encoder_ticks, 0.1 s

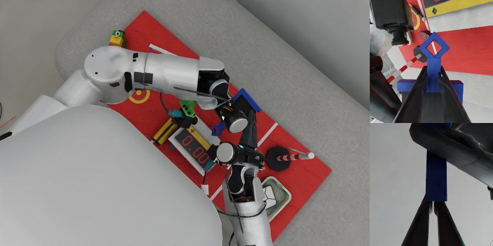R joints -38 -36 53 -13 -87 15 14, 339 -40 208, 83 56 -2, -37 57 73, 4. L joints -82 17 -75 22 73 -28 -67, 299 -9 170, -11 -48 -87, 29 82 -49, 14. Camera 168 -14 795, 11 11 -99, 69 -72 0
1611,1633,2649,1896,1060,2216,2206,4,1117,2247,1192,2302,2881,1727,1286,14

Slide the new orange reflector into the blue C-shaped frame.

1611,1633,2650,1896,1060,2216,2206,0,1117,2243,1193,2305,2875,1728,1285,28
